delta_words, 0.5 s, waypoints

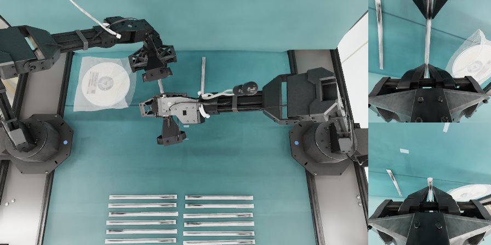R -72 739 292, -10 92 38, -97 -1 -23, 7. L -99 739 415, 4 100 -9, -97 1 -26, 6. Camera 796, 0 96 29, 100 1 0

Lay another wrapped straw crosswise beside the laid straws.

R right 36 down 6 near 142 ccw 35 tipright 1 close 2 L left 29 down 4 near 182 tipnear 1 ccw 33 close 1
